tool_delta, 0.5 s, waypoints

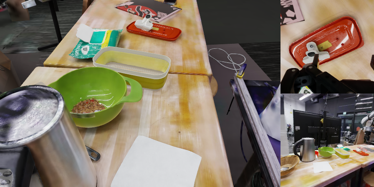R 115 280 930, -6 100 -4, 59 0 -81, 88. Camera 439, 0 65 76, 100 0 0

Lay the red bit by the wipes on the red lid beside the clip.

R501498500499503501501
